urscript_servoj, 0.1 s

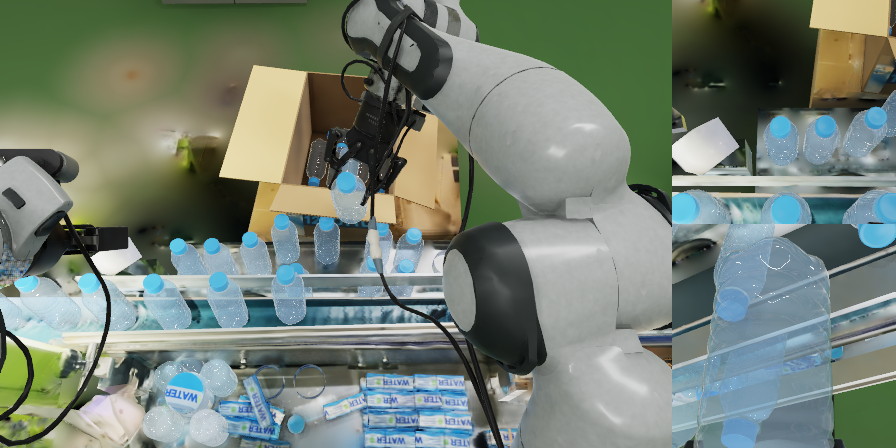R joints 2 25 7 -89 24 82 32, 512 -57 358, -54 36 -76, -48 -87 -7, 59. L joints 3 -65 6 -158 3 123 6, 349 296 507, 50 0 -87, -1 -100 0, 89. Camera 49 -30 1068, 49 -1 -87, -1 -100 0
servoj([0.0334, 0.4365, 0.1164, -1.5579, 0.4229, 1.4399, 0.5618]) # right
rq_move(87) # right
servoj([0.0454, -1.1265, 0.1073, -2.7661, 0.0515, 2.1486, 0.1014]) # left
rq_move(2) # left

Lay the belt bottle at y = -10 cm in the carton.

servoj([0.0571, 0.5035, 0.1054, -1.4787, 0.3481, 1.5439, 0.5391]) # right
rq_move(200) # right
